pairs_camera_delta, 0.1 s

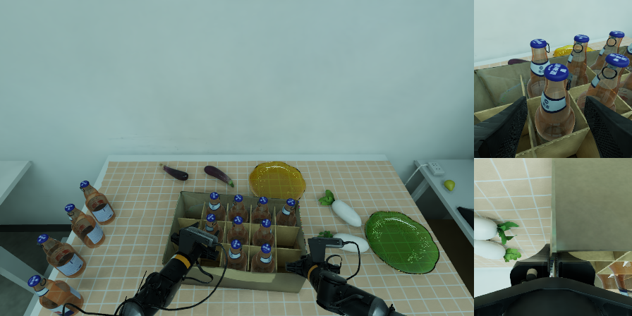R 208 306 767, 3 10 100, -100 -5 3, 4. L -94 221 773, 37 -37 85, 92 29 -27, 64. Camera 905, 1 -71 -71

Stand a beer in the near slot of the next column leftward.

R: position x=+0 y=+0 z=+0 rotation rx=+0.0 ry=+0.0 rz=+0.1 grip=-4 | L: position x=-45 y=+13 z=-17 rotation rx=-1.5 ry=-4.5 rz=-3.2 grip=+1
